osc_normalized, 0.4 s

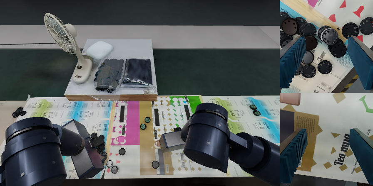R 411 -60 58, 0 0 -100, 18 -98 0, 42. L 390 249 88, 8 -11 -99, -82 -57 0, 43. Camera 291 95 610, 59 -1 -81, -1 -100 1

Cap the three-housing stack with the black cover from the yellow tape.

[-0.284, 0.447, -0.054, -0.004, 0.004, -0.014, 0.10, 0.000, 0.000, 0.000, 0.000, 0.000, 0.000, 0.08]
